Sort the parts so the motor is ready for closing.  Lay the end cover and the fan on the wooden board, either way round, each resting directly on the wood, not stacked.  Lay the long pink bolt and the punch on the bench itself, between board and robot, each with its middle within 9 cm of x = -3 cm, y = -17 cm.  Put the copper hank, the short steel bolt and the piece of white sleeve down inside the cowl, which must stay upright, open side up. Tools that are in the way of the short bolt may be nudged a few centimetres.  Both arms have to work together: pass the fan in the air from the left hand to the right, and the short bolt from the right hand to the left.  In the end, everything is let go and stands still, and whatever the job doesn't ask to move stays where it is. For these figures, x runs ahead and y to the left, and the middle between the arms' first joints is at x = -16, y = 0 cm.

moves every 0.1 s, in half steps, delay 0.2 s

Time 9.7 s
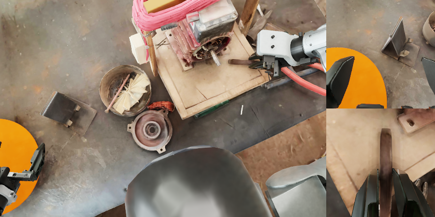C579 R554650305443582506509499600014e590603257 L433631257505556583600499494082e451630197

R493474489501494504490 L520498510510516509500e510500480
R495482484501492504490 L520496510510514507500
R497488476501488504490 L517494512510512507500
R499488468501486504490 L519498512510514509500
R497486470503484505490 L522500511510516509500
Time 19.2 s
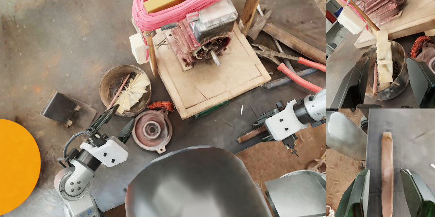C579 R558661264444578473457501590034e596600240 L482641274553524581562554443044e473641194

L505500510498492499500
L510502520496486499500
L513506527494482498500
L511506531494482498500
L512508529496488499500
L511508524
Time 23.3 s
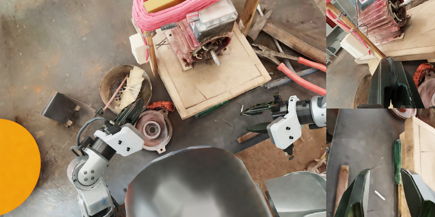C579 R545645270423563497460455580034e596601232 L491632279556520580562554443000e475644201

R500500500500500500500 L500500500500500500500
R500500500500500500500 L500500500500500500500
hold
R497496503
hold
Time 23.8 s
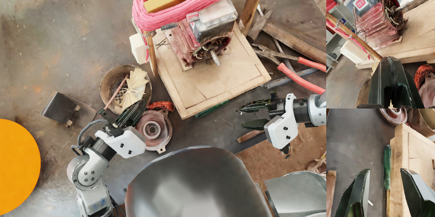C579 R543643271421561499460451577034e596602232 L492632278559518579559557443000e474644201

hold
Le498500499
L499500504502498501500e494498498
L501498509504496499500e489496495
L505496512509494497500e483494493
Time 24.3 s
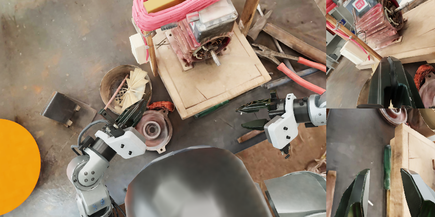C579 R543643271421561499460451577034e596602232 L492631278558519579559557443000e473643201

L508494513510492495500e482492490
L510492514513490492500e478492489
L510492514513490492500e474490490
L509496511512488489500e472488489
L508498509511488487500e472486489
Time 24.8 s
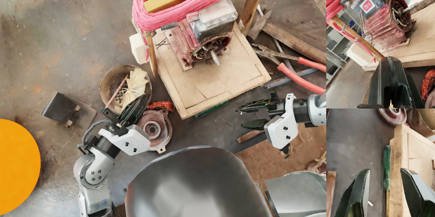C579 R543643271421561499461451578034e596602232 L493631281553511584563561452000e469642199

L505500506511486487500e472484489
L501504503509484486500e472484489
L498506499506482487500e474482490
L497510497506484487500e476482490
L494512494504484489500e478484491
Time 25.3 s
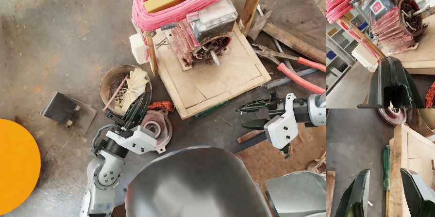C579 R543643271421561499461451577034e596602232 L494632283542500591573558465000e462638196

L490512493503484490500e482484492
L490510493500486492500e483486493
L491510495500490492500e489490496
L493506496502492494500e492494498
L494502498e496496499
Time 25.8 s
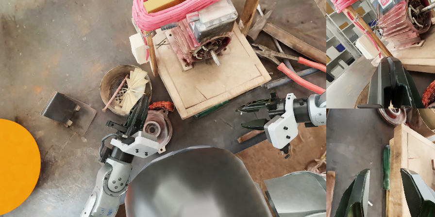C579 R543643271421561499461451577034e596602232 L492634281534497594579555473000e458635195

hold
hold
hold
hold
L497506501500500500540
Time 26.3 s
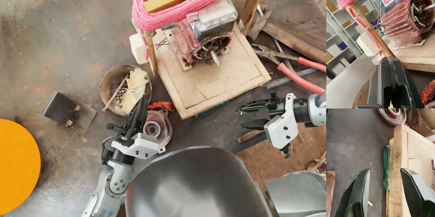C579 R543643271421561499461451577034e596602232 L492635281532496595581554475005e458635195

L497510503499500502540
L499514504499500502530
L499512504500500500510
L499512502
L501510504
L501504503
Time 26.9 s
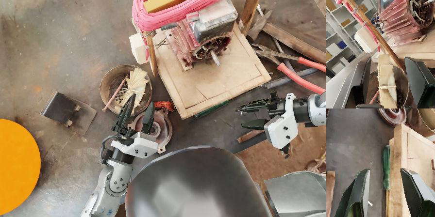C579 R543643271421561499461451577034e596602232 L491637281532497595580554475040e458635195

hold
hold
hold
L498502506502492501500
L497504510502486501500
L496510513499480502500
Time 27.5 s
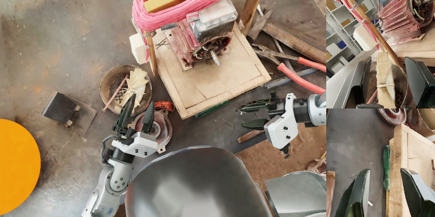C579 R543643271421561499461451577034e596602232 L491638282531496595581553476040e459636195

L494512513499478502500
L495514517499484502500
L495512517499492502500
L495514517
L497510510
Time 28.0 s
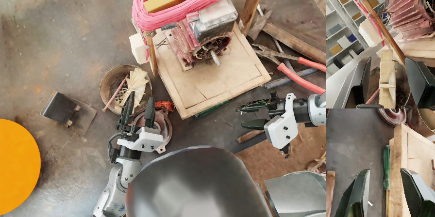C579 R543643271421561499461451577034e596602232 L490640285519496598583553486040e463638196

L498508508
L499506510
L498506512
L496506511
L496506511
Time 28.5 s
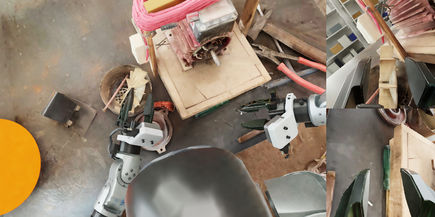C579 R543643271421561499461451577034e596602232 L490642287519497598583554486040e463639198

L497504510
L498502506
hold
L499498502500500500460
L499496502500500500460
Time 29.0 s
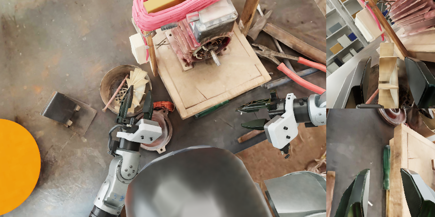C579 R543643271421561499461451577034e596602232 L489643288519497598583554486040e463640200

L501498503500500500475
L502498501500500500480
L502498501500500500480
L502498501500500500480
hold
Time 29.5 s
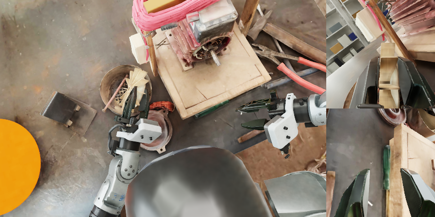C579 R543643271421561499461451577034e596602232 L489643288518497598583554486020e463640200

hold
hold
hold
R497498501502500501517 L503492497497510503490
R492494504505498504517 L502484492493516508490
R487490507508498507509 L501478490492522512490
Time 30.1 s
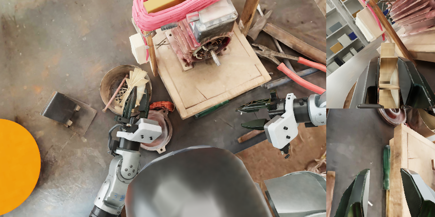C579 R543643271421561499461450577041e596602233 L489643288519498598582555485020e462639200

R485490508508496507500 L499476489490520512490
R486490506508496507500 L497472489494512506490
R484488505510496507500 L493468487
R486490504509496505500 L493472489
R486490504509496505500 L494476486
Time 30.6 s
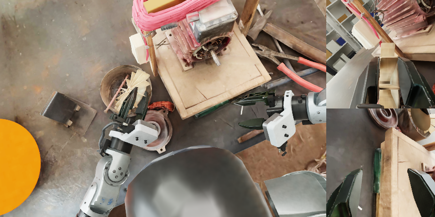C579 R540640273417556502464443573050e596603233 L489637285531505595576558472020e457636198

R486490504509496505500 L497474482502496501490
R484490505508496507500 L498474479
R486492504507496504500 L498476485
R484490505509494505500 L501482484509506505490
R479486506510494507500 L507488479515516507490
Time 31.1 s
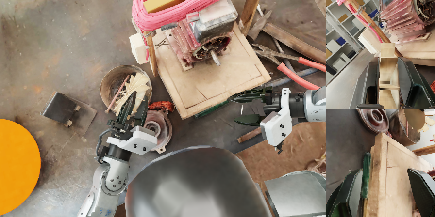C579 R537637275414552504465437569050e595605234 L490632282531504595577558472020e456633196

R481488507510496507500 L508492482515516507490
R482488505510496507500 L516492490515520507490
R481488507510496507500 L524492497514526509490
R482488505510496507500 L523496499512526510490
R484490503508496507500 L526500496510526509490
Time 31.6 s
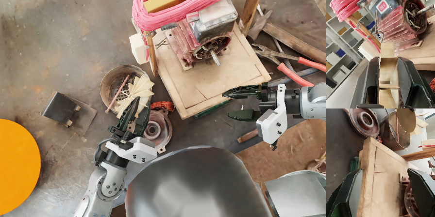C579 R533634277412546506467430563050e595607236 L493630279544497590570564468020e453631195

R484490503511494505500 L528502496510526509490
R484490505511494505500 L526502496510526509490
R486492504509496505500 L525504495507524511490
R489494503509496505500 L521506494505522510490
R491494503509496505500 L518504495505520510490
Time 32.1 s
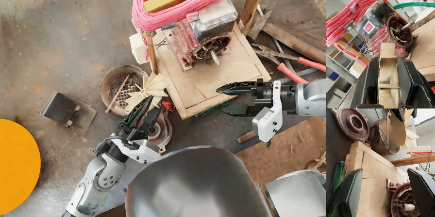C579 R530632279409541507470424557050e594609237 L500629278561493579559571461020e451631200

R491494503507496504500 L516506497505518510490
R492496504505498504500 L515504498505518510490
R492496504505498504500 L513506498505518510490
R492496504505498504500 L511506497506516508490
R492496504505498504500 L509506499504514508490
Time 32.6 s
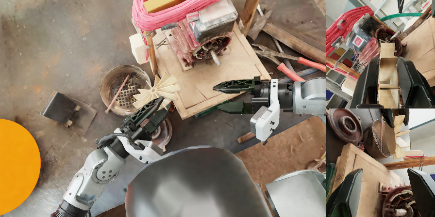C579 R527630279407537507472420553050e593611238 L504629278573494568548576456020e449631205

R493498502 L506504500504512508490
R496500501504498501500 L504502501503508505490
R497500501 L502502501503508505490
R495498503504498501500 L503502503503510505490
R495498503 L503500503505510506490
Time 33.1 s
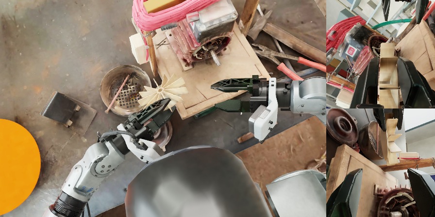C579 R526629280406534507474418551050e593612239 L507630277579496561540580454020e448631209

R495498503504498501500 L503502503503510503490
R497500501 L505500504503510503490
R495498503504500501500 L505500504503510503490
R497500501 L503500503503508503490
R495498503504498501500 L501500503503508503490
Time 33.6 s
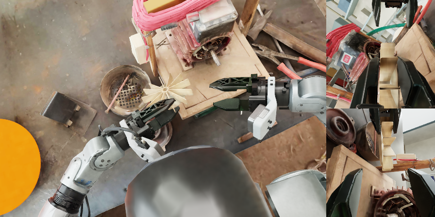C579 R526628280406533508475417549050e592613240 L509630277585497553532583454020e448631212

R493496502 L503498505503508503490
R493498502504498501500 L503498505505510506490
R497500501 L501498504503508503490
L496498505
L496498505
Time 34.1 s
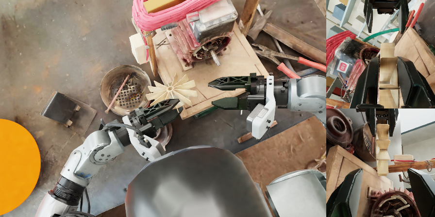C579 R525628281405532508476416548050e592614240 L511631276589499546525585454020e448631215

L494496506
L494496506
L494496506
L494496506
L494496506
L494496506
L494494506
L494496506
L494496506
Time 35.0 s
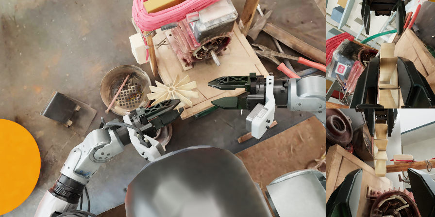C579 R525628281406532508475415547050e592614240 L511631276589499546525585453020e448631216

L494496506
L494496506
L494494505
L496494505
L496494505
L494496505
L494496505
L496496505
L494496505
L494496506
L494496506
L494496506
L496496505
L494496505
L497496503
L497496503
R491504501 L497496503
R485508502 L497496503
R483510501 L497496503
R483512501497502501500 L497498503
R485510502
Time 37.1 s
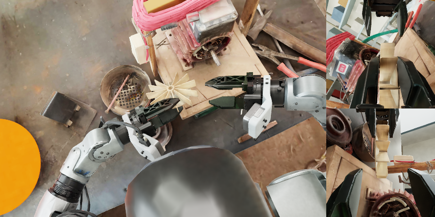C579 R523629281406532508475415547050e591615241 L511631277589499546526585453020e448631216

R485508500
R487506500
R487504500
R487504500
R490504499
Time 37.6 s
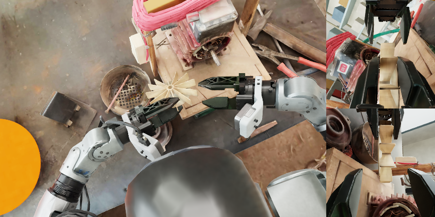C579 R520630282406532508476416548050e590617242 L510630277589498546526585454020e448631216

R490504499
R492504500
R490502499
R490502499
R490502499
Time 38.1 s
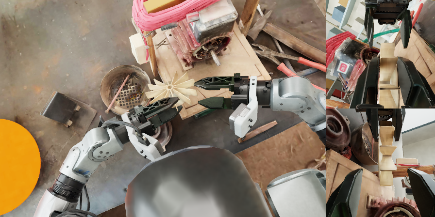C579 R518631282406532508476416548050e589618243 L510630277589499546526585454020e448630216

R489504501
R490504499
R490502499
R490502499
R490502499
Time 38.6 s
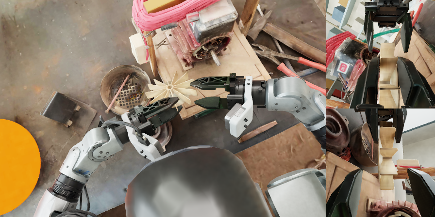C579 R516632282406532508476416548050e589619244 L510630277589499546526585454020e448630216

R494502500
hold
R498498499500500500460
R498500499500500500460
R498498499499500502464
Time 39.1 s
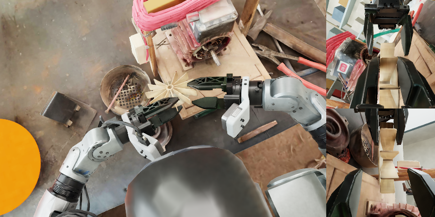C579 R515632282406532508476416548037e588619244 L510630277589499546526585454020e448630216

R499500497500500500482
R499500497500500500482
R499500497500500500482
hold
hold
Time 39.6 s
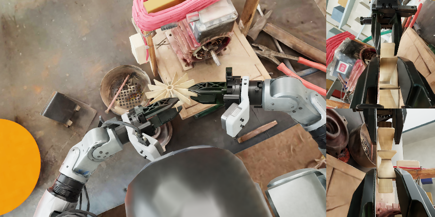C579 R515632282406532509476416548019e588619244 L510631277589499546525585453020e448630216

hold
hold
L500498500500498500539
L500498500500498500539
L503502497500500500530
L501506496499502502510
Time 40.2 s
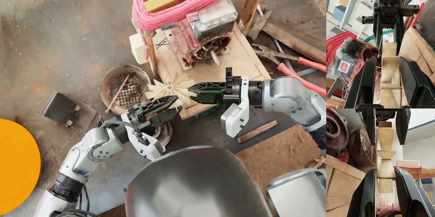C579 R515632282406532509476416548019e588620244 L510630277588498547527585454047e448630216

L501506496
L501508496
L501508496
L501508496
L501506496
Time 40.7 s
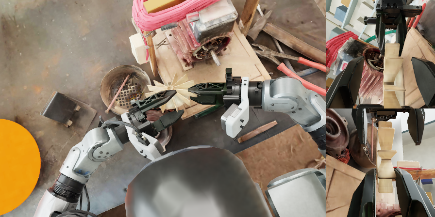C579 R515632282406532509476416548019e589619243 L510630277588497547527585455057e448631216

R513498500494504500490 L501508496
R525498500488510498490 L501506496
R525494500490510499490 L501506496
R524490503493516502490 L501506496
R528492505492520506490 L501506496
R532492504489526507490 L501506496
R532492506494526506490 L501506496
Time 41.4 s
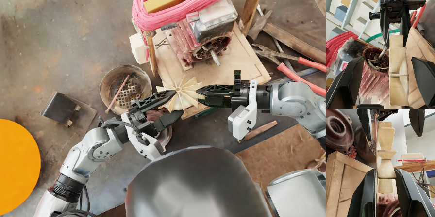C579 R520633281407534514480421557019e591617238 L510630277588497547527585455057e448630216

R532494506496526505490 L501504498
R531496508497526503490 L501504498
R525498506499520502490
R525500506503518499490
R530504505506518495490
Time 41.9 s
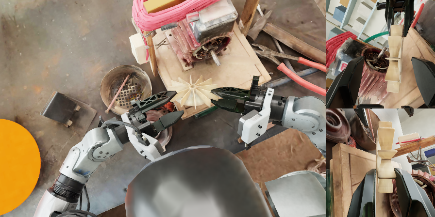C579 R527633281410532530494424564019e592615228 L510630277588498547526585454057e448630216

R534506504506520494490
R534504504508520494490
R532504504513518492490
R532508506516516488490
R532510506519514487490
